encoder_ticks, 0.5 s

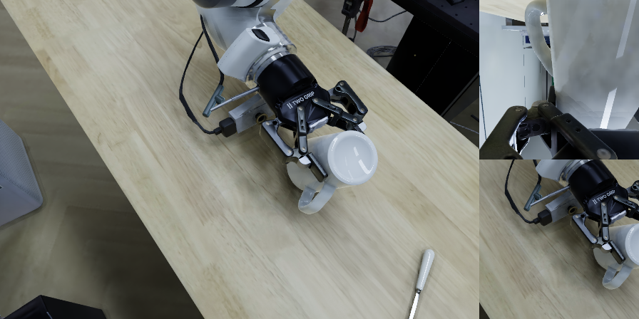R joints -51 65 25 -100 52 103 -153, 547 3 110, 17 98 -8, -99 17 0, 73. Camera 791 70 535, -30 -34 -89, -75 66 0
1467,2782,2336,913,2645,3221,310,73

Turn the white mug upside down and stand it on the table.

1435,2813,2337,955,2600,3200,326,33
